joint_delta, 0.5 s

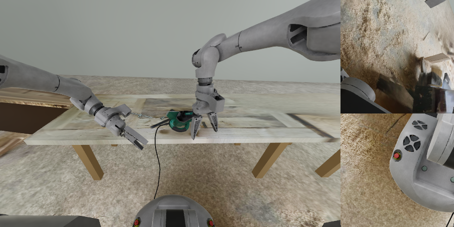R joints 48 -20 -131 -70 13 75 67, 316 -140 221, -14 -12 -98, -37 93 -5, 119. L joints -43 50 147 -79 -92 37 -78, 254 150 204, -33 -79 -52, -48 -33 81, 119. Base. Camera -117 27 610, 84 0 -54, 1 -100 1

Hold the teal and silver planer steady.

B524500497
